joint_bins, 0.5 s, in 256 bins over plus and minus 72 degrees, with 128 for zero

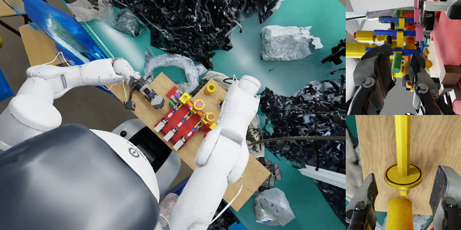R joints 13 -106 -99 -45 -170 50 1, 525 -128 73, 0 -2 -100, -98 -18 1, 65. L joints -108 48 135 -78 135 33 66, 288 89 145, -2 -100 3, 0 -3 -100, 18. Camera 241 -31 985, 6 6 -100, 69 -73 0

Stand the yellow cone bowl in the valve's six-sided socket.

124 127 123 132 130 128 130 137 128 128 128 128 128 128 128 38
